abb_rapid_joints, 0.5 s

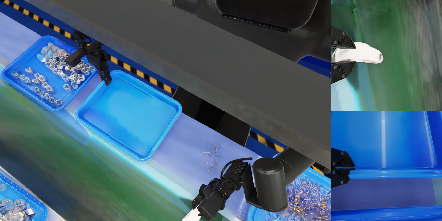R joints 54 -26 -48 -120 -24 69 49, 96 -490 9, 24 29 -93, -10 -94 -32, 3. L joints -6 24 -25 -116 62 71 45, 395 99 3, 48 -16 -86, -31 -95 0, 24. Camera 452 -5 867, -37 -19 -91, -45 89 0
T_ROB_R: MoveAbsJ [54.4,-26.3,-48.2,-120.1,-24.0,69.4,49.3], vmax, fine, tool0;
T_ROB_R: g_MoveTo 2.9;
T_ROB_L: MoveAbsJ [-5.7,23.8,-25.2,-116.2,62.2,70.8,45.3], vmax, fine, tool0;
T_ROB_L: g_MoveTo 24.2;

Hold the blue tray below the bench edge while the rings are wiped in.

T_ROB_R: MoveAbsJ [54.5,-26.3,-48.3,-120.1,-24.0,69.5,49.3], vmax, fine, tool0;
T_ROB_R: g_MoveTo 0.0;
T_ROB_L: MoveAbsJ [-5.5,24.3,-25.1,-116.8,62.9,70.5,45.5], vmax, fine, tool0;
T_ROB_L: g_MoveTo 8.8;
